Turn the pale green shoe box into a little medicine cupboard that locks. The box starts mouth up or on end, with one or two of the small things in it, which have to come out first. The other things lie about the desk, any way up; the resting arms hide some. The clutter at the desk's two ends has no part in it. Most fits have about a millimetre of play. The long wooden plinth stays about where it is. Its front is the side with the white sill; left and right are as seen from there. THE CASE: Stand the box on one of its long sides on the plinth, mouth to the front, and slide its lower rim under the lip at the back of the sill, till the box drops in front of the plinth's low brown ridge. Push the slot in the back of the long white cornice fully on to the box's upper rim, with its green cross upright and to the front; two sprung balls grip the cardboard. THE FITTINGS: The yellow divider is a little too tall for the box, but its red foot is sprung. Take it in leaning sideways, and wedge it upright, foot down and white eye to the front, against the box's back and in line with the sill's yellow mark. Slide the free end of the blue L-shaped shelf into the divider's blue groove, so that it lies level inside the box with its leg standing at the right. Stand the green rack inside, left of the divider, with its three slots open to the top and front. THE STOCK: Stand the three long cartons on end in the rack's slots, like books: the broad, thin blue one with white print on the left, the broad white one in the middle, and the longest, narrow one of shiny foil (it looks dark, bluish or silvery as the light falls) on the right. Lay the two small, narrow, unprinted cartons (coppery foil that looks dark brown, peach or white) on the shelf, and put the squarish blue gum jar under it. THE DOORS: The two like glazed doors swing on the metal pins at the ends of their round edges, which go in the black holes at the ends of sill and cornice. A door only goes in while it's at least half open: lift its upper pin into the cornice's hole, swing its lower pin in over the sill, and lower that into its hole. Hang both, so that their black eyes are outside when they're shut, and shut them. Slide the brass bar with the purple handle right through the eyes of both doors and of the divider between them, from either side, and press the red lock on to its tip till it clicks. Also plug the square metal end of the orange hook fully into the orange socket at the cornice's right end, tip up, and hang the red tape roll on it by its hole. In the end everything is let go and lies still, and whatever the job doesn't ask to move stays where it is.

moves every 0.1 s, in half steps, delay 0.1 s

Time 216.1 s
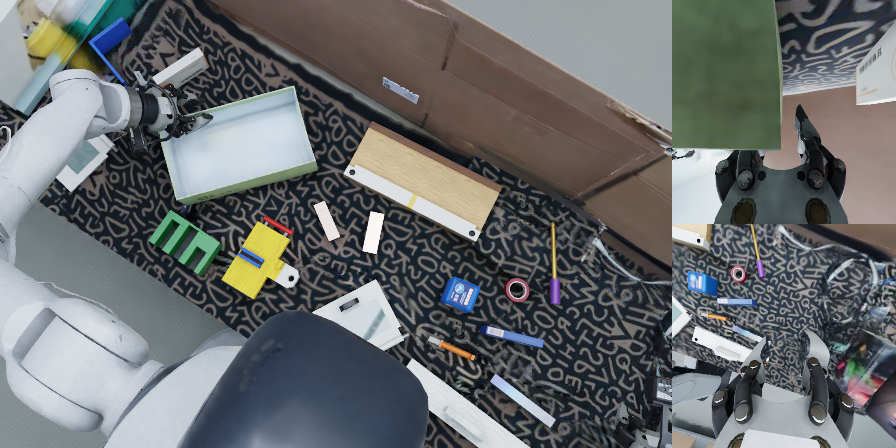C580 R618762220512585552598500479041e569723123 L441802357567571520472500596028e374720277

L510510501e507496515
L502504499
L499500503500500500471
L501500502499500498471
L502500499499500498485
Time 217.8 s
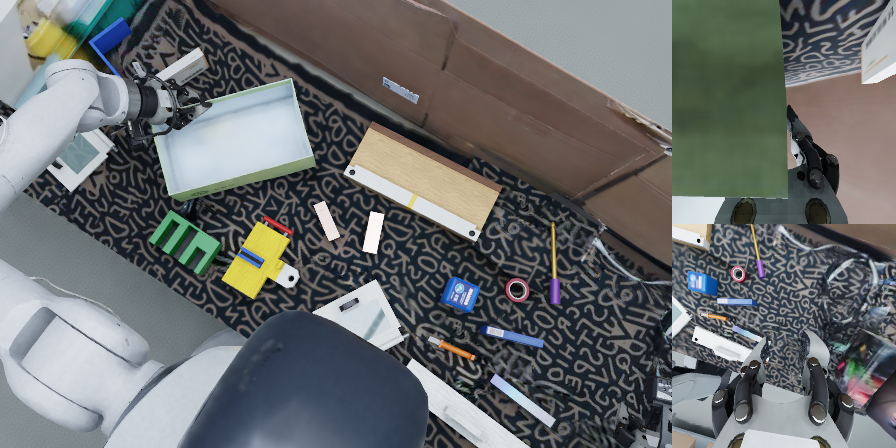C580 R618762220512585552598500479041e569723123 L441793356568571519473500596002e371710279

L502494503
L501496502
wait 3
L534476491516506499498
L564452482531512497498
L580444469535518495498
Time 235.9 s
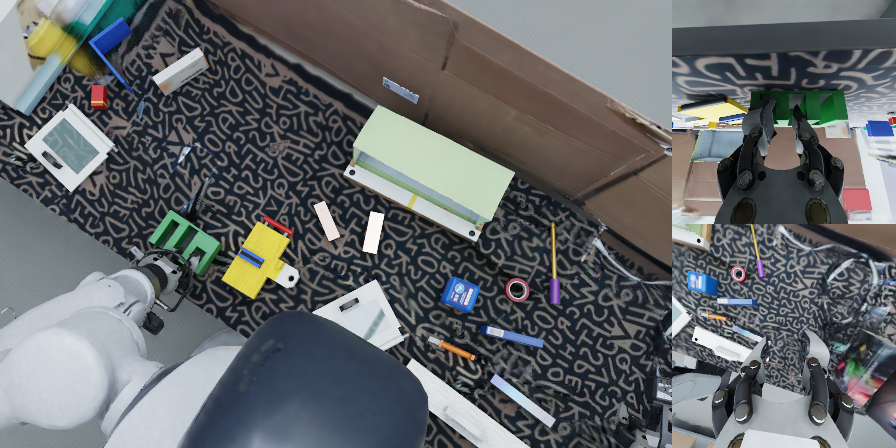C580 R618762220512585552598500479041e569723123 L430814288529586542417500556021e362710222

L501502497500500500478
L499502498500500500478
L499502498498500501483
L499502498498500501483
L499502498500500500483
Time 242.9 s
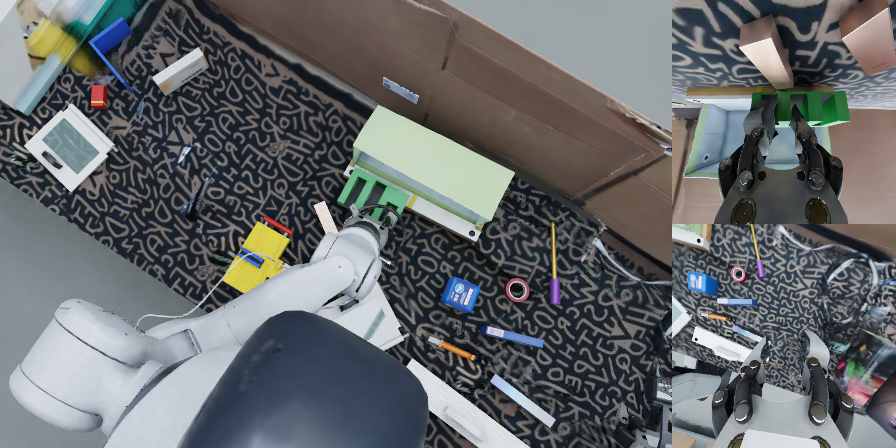C580 R618762220512585552598500479041e569723123 L524805311527583549412500547017e439761241

L527504551
L526506550
L525504552
L525504552
L526504550502500499490e522488547
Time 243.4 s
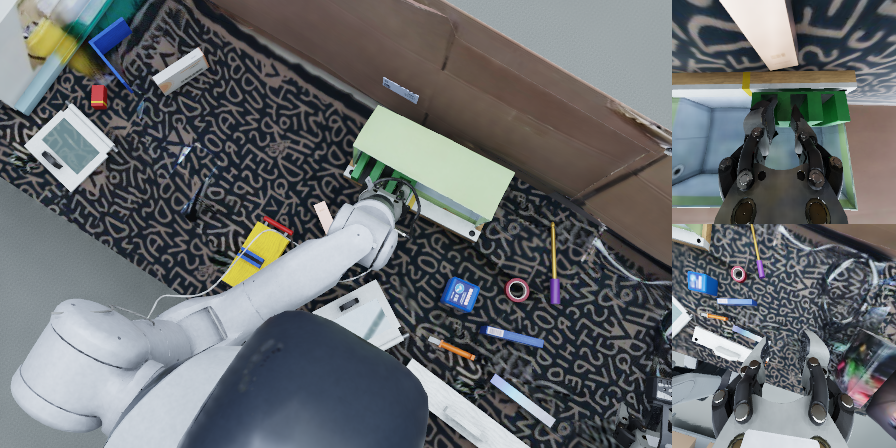C580 R618762220512585552598500479041e569723123 L530807322526582550412500547017e445759249

L519500538e511492540
L510498527
L505508511
L499516503
L497512499
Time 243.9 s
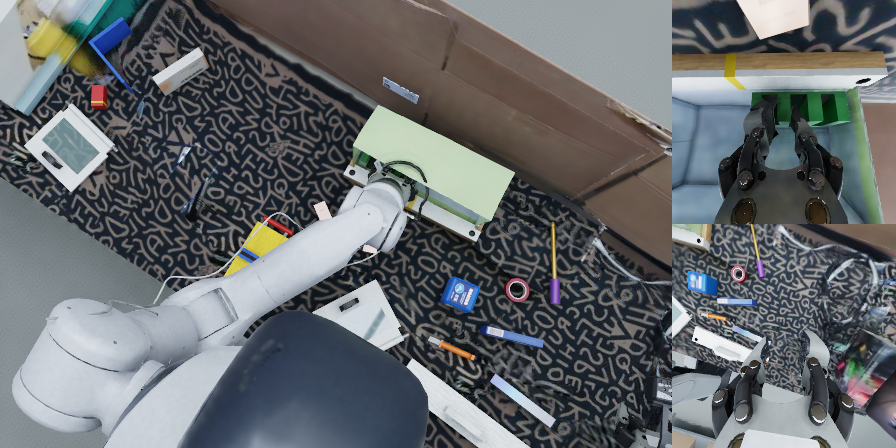C580 R618762220512585552598500479041e569723123 L533808328527582551412500547017e448758254

L499504498
L500500500500500500514
L500500500500500500505
hold
hold
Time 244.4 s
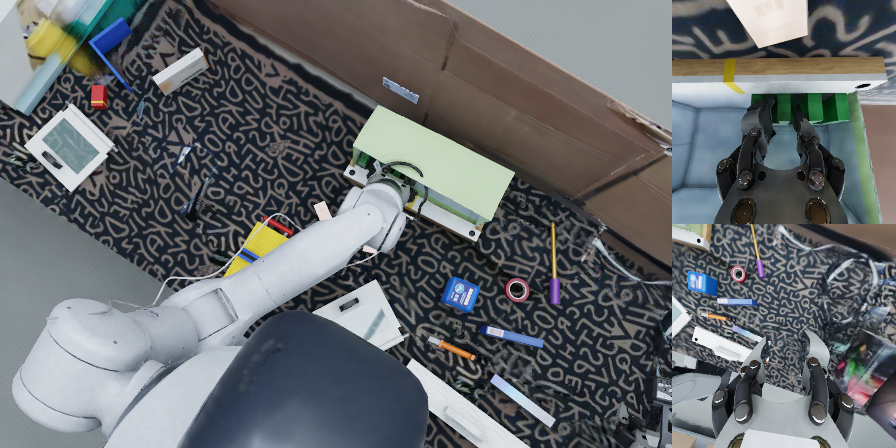C580 R618762220512585552598500479041e569723123 L533809328527582551412500547022e448758254

hold
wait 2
L495486492
L487470482
L482452471
L478440462e470508497
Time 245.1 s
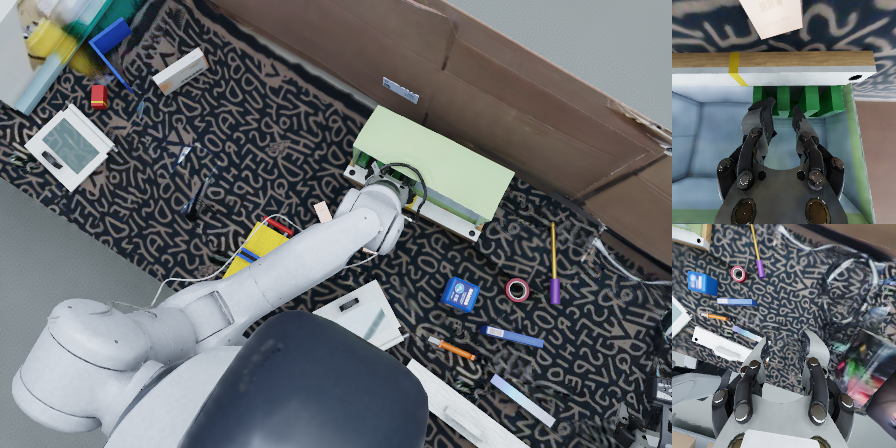C580 R618762220512585552598500479041e569723123 L530803324527582551412500547022e446758253

L479428454e472508494
L478422453
L488454470
L499486491
L496504498
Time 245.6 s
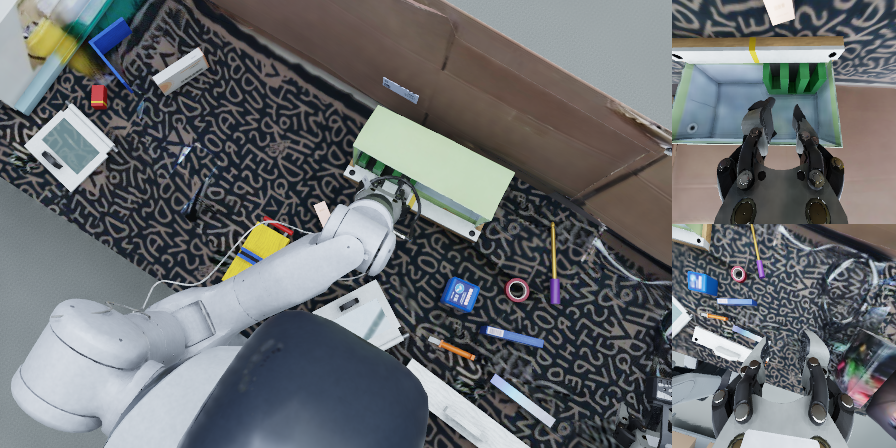C580 R618762220512585552598500479041e569723123 L527789316527582551412500547022e440760251

L499504498
L499502498
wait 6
R483508525504502500500 L474490504506500499500
R466518547510506496500 L450480507510500496500
R454522555510504496500 L439478507511500495500
R450522552511502498500 L444484516510500494500e448506466
R448520553511502498500 L445492522510500494500e453504466
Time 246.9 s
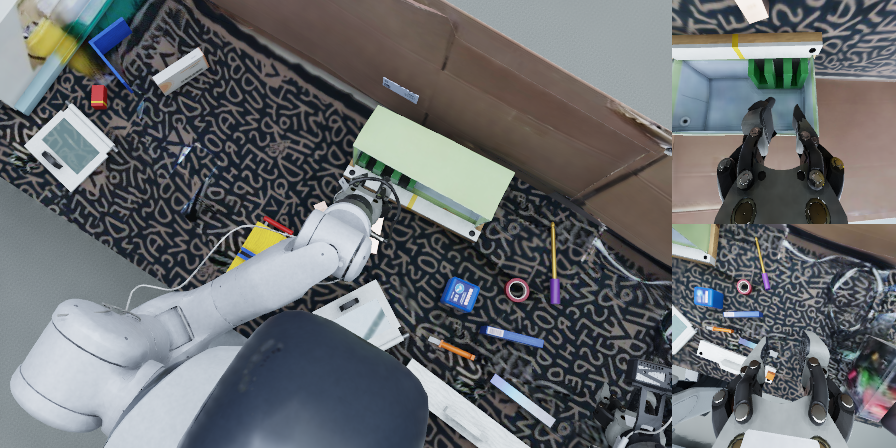C580 R611766230517581557597499474041e569724123 L516785318530577557412499548022e431761249

R447520552511504498500 L447498524510498494500
R447518552510504496495 L466518536507500496500
R446516553510504496495 L486536546505500497500
R445516551510502496500 L491542553506498499500
R445518551510502496495 L493526530
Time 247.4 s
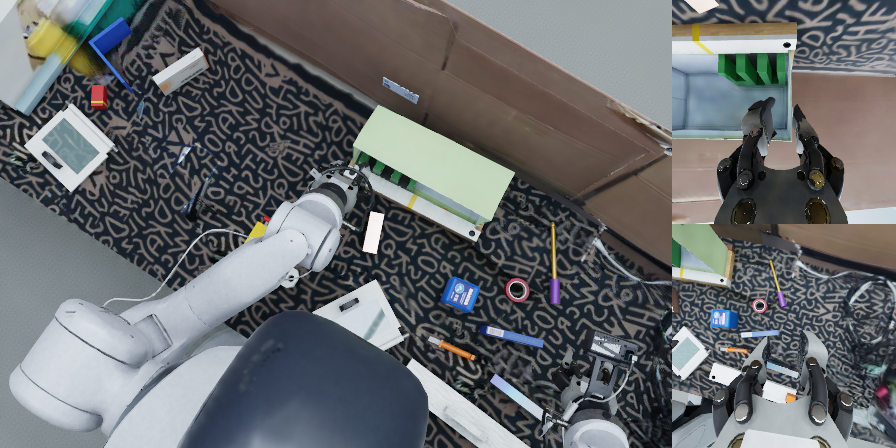C580 R599771243523574563595498468037e572725126 L510790328533571562412500547022e424761246

R446518553511502495495e520516528 L495508510
R447516552511502495500e516526533
R448518553511504498495
R450518557511502498500
R453518557511502498500
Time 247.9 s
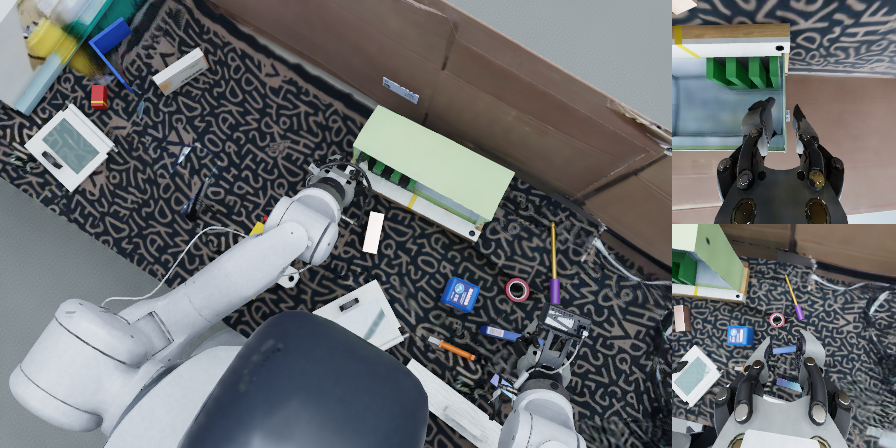C580 R587776256529567568593497464029e575731134 L509791329533571562412499547022e424761246

R456520558511504498500
R457522560512506500500
R457522560512506500500
R461524562511504498500
R463526565509502499500
